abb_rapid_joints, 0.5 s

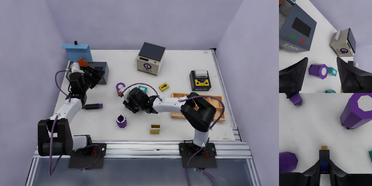R joints 56 106 60 1 -2 -4, 242 74 39, 35 61 -71, 87 -50 0, 20. L joints 3 74 36 19 14 -48, 389 253 163, 92 -20 -34, 14 -64 76, 71. Camera -150 10 957, 47 1 -88, 0 -100 -1
T_ROB_R: MoveAbsJ [56.3,105.9,59.7,0.6,-2.1,-3.5], vmax, fine, tool0;
T_ROB_R: g_MoveTo 19.9;
T_ROB_L: MoveAbsJ [3.4,73.6,35.7,18.8,13.7,-48.1], vmax, fine, tool0;
T_ROB_L: g_MoveTo 70.5;

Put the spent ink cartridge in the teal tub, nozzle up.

T_ROB_R: MoveAbsJ [55.9,106.9,58.0,3.0,-2.7,-4.2], vmax, fine, tool0;
T_ROB_R: g_MoveTo 47.0;
T_ROB_L: g_MoveTo 71.2;
